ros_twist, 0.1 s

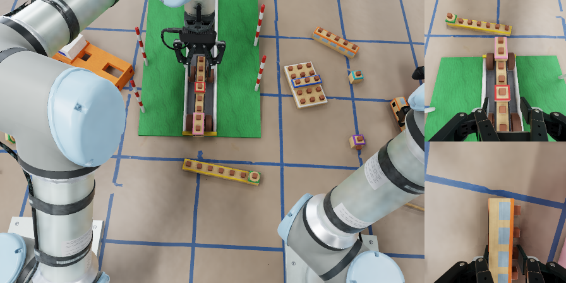R 466 -636 26, 0 1 -100, 19 -98 -1, 44. L 529 9 137, -41 0 -91, -2 100 0, 53. Camera -4 -44 900, 39 1 -92, 5 -100 1

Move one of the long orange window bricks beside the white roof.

right_twist: {linear: {x: 0.001, y: 0.040, z: 0.045}, angular: {x: -0.05, y: -0.07, z: 0.12}}
right_gripper: {position: 0.004}
left_twist: {linear: {x: 0.000, y: 0.000, z: 0.000}, angular: {x: 0.00, y: 0.00, z: 0.00}}
left_gripper: {position: 0.054}
